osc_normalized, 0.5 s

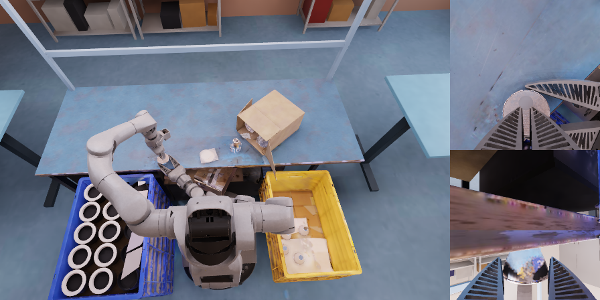R 499 309 33, 75 65 -14, -65 76 0, 69. L 508 317 58, 0 0 -100, -72 -69 0, 10. Camera -176 -38 1318, 50 -2 -87, -4 -100 0

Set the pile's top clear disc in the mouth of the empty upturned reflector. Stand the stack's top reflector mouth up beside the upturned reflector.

[-0.063, -0.115, 0.104, 0.261, 0.188, -0.089, -0.55, 0.022, -0.017, 0.349, -0.079, -0.094, 0.043, -0.13]
